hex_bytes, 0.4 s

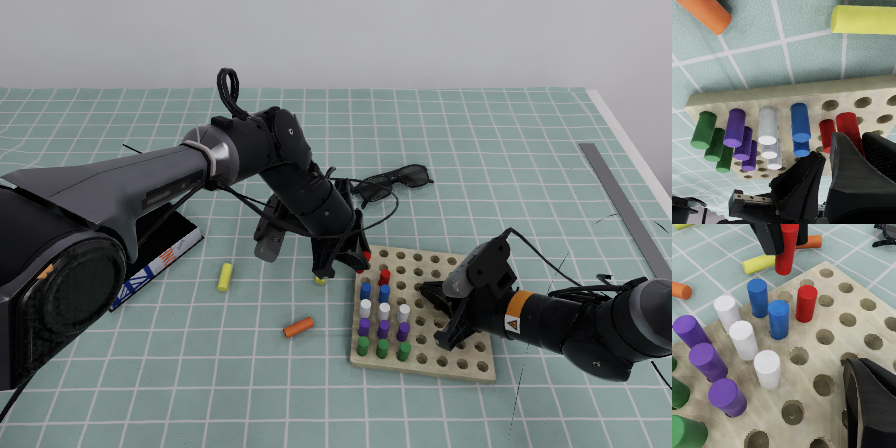R 141 529 309, -61 55 57, 69 1 73, 0. L 39 489 337, 49 87 -7, 19 -2 98, 12. Camera 554, 1 78 63, 100 -2 0

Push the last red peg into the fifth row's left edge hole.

80080A800800800800FFF8007FB819800800800FFF
